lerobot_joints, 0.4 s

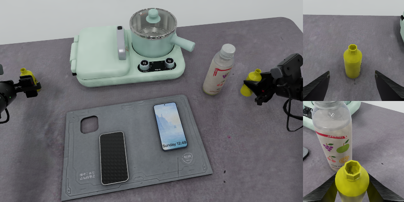R joints -20 102 58 1 -43 -32, 449 -349 112, 74 44 -51, 51 -86 -1, 36. L joints 3 110 66 15 0 0, 539 328 109, 86 4 -51, 5 -100 0, 61. Camera 74 0 607, 57 -8 -82, -14 -99 0
{"right_j1.pos": -20.1, "right_j2.pos": 101.7, "right_j3.pos": 58.3, "right_j4.pos": 0.8, "right_j5.pos": -42.5, "right_j6.pos": -31.8, "right_grip.pos": 41, "left_j1.pos": 3.4, "left_j2.pos": 109.7, "left_j3.pos": 66.0, "left_j4.pos": 15.2, "left_j5.pos": -0.4, "left_j6.pos": -0.3, "left_grip.pos": 70}

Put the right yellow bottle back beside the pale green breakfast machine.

{"right_j1.pos": -21.1, "right_j2.pos": 114.1, "right_j3.pos": 76.1, "right_j4.pos": -5.4, "right_j5.pos": -43.9, "right_j6.pos": -32.7, "right_grip.pos": 0, "left_j1.pos": 3.4, "left_j2.pos": 109.7, "left_j3.pos": 66.0, "left_j4.pos": 15.2, "left_j5.pos": -0.4, "left_j6.pos": -0.3, "left_grip.pos": 71}
